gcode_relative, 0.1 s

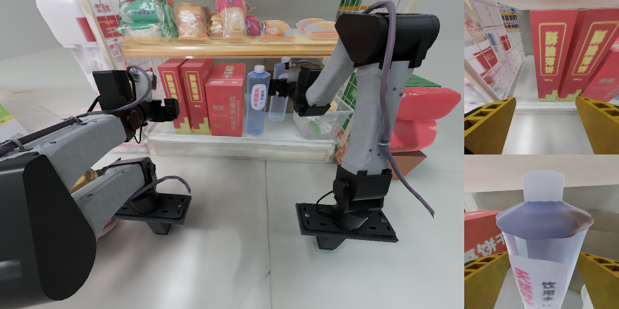R 511 -140 174, 96 27 -1, 27 -96 0, 94. L 264 282 177, 96 0 -28, 1 -100 1, 87. Camera -233 -7 422, 74 9 -66, 10 -100 -2

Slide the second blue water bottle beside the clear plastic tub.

T1 G91 G1 X0.0 Y-0.4 Z0.9 A0.0 B0.0 C0.0 S93.6
